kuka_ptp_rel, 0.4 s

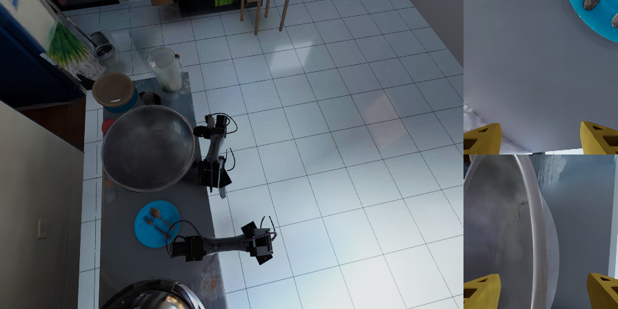R joints -126 50 30 -45 -54 1, 7 -450 154, 51 -68 -53, -67 7 -74, 61. L joints -23 89 68 -51 0 -3, 310 99 136, 28 -11 -95, -35 -94 1, 53. Camera 125 181 1302, -18 -34 -93, -88 47 0

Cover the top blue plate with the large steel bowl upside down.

R: PTP_REL {A1 14.59, A2 2.15, A3 -7.80, A4 24.84, A5 7.85, A6 19.10}
R: GRIP(54.0)
L: PTP_REL {A1 6.87, A2 -9.59, A3 -4.83, A4 -3.82, A5 -0.16, A6 -1.32}
L: GRIP(54.2)
